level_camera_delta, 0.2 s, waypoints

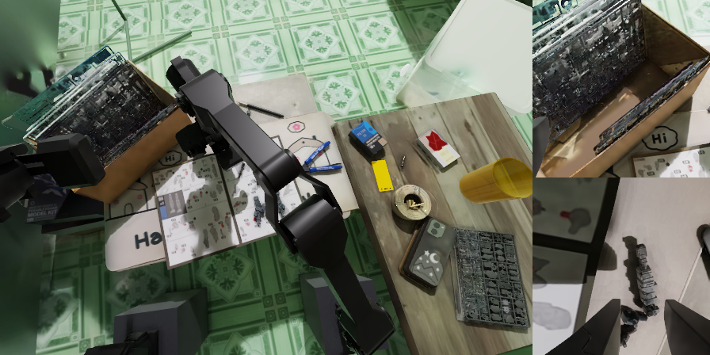R -120 546 269, -11 98 17, -50 -20 84, 21. L -306 304 138, -11 66 75, 99 0 15, 86. Camera 584, 0 96 29, 100 0 0

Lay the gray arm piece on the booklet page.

R496507505500501499501 L500500500500500500500
